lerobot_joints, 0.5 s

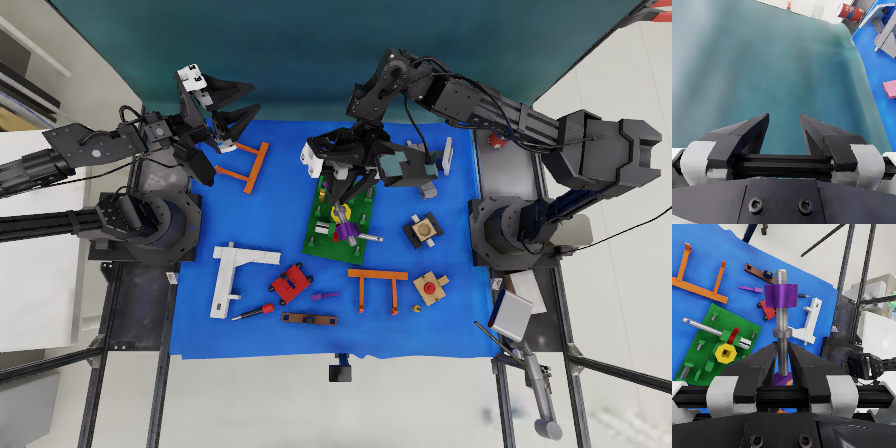R joints -15 13 -27 39 91 -120, -9 6 350, -56 30 -77, -20 85 49, 10. L joints 32 -38 52 37 -12 41, 173 161 346, 45 -89 -7, -24 -5 -97, 35. Camera -147 15 801, 21 -2 -98, 2 -100 2
{"right_j1.pos": -14.5, "right_j2.pos": 13.1, "right_j3.pos": -27.0, "right_j4.pos": 39.4, "right_j5.pos": 91.2, "right_j6.pos": -120.1, "right_grip.pos": 16, "left_j1.pos": 32.3, "left_j2.pos": -38.2, "left_j3.pos": 52.2, "left_j4.pos": 37.0, "left_j5.pos": -12.0, "left_j6.pos": 41.2, "left_grip.pos": 54}

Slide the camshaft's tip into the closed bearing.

{"right_j1.pos": -14.0, "right_j2.pos": 13.3, "right_j3.pos": -26.9, "right_j4.pos": 40.3, "right_j5.pos": 91.1, "right_j6.pos": -120.2, "right_grip.pos": 0, "left_j1.pos": 33.7, "left_j2.pos": -12.8, "left_j3.pos": 45.2, "left_j4.pos": 53.9, "left_j5.pos": -59.6, "left_j6.pos": 52.9, "left_grip.pos": 53}
